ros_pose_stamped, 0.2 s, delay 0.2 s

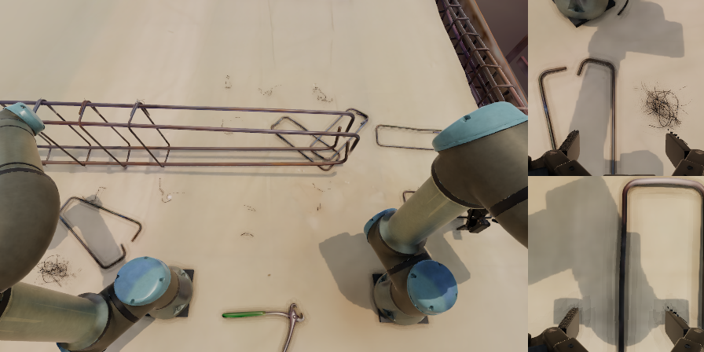R 260 -587 11, 0 14 -99, 100 0 0, 88. L 174 698 172, -29 -26 -92, -77 64 6, 87. Camera -125 33 956, 49 3 -87, 2 -100 -2
right_pose: {position: {x: 0.2601, y: -0.5871, z: 0.0111}, orientation: {x: -0.704, y: -0.707, z: -0.050, w: 0.047}}
right_gripper: {position: 0.0875}
left_pose: {position: {x: 0.1743, y: 0.6978, z: 0.1718}, orientation: {x: 0.421, y: -0.885, z: 0.057, w: 0.192}}
left_gripper: {position: 0.0869}

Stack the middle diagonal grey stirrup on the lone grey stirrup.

right_pose: {position: {x: 0.2601, y: -0.5871, z: 0.0111}, orientation: {x: -0.704, y: -0.707, z: -0.051, w: 0.047}}
right_gripper: {position: 0.0476}
left_pose: {position: {x: 0.1740, y: 0.6978, z: 0.1720}, orientation: {x: 0.421, y: -0.885, z: 0.057, w: 0.192}}
left_gripper: {position: 0.0874}
